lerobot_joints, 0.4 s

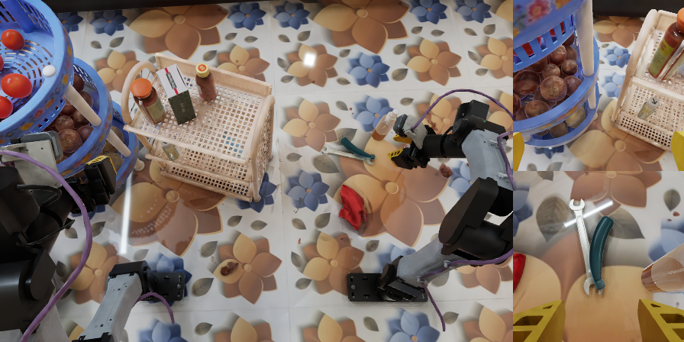R joints -23 103 73 -57 -42 -86, 349 -337 113, 30 61 -74, 90 -44 0, 45. L joints 8 54 102 -82 1 -1, 179 333 424, 83 10 -56, 13 -99 2, 93. Camera -26 23 987, 33 0 -94, 0 -100 0
{"right_j1.pos": -22.8, "right_j2.pos": 103.0, "right_j3.pos": 73.0, "right_j4.pos": -57.1, "right_j5.pos": -42.4, "right_j6.pos": -85.8, "right_grip.pos": 49, "left_j1.pos": 7.9, "left_j2.pos": 53.8, "left_j3.pos": 102.0, "left_j4.pos": -82.1, "left_j5.pos": 0.8, "left_j6.pos": -0.7, "left_grip.pos": 100}

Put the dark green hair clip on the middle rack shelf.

{"right_j1.pos": -21.9, "right_j2.pos": 103.0, "right_j3.pos": 72.6, "right_j4.pos": -57.7, "right_j5.pos": -44.5, "right_j6.pos": -86.8, "right_grip.pos": 49, "left_j1.pos": 7.9, "left_j2.pos": 53.8, "left_j3.pos": 102.0, "left_j4.pos": -82.1, "left_j5.pos": 0.8, "left_j6.pos": -0.7, "left_grip.pos": 100}
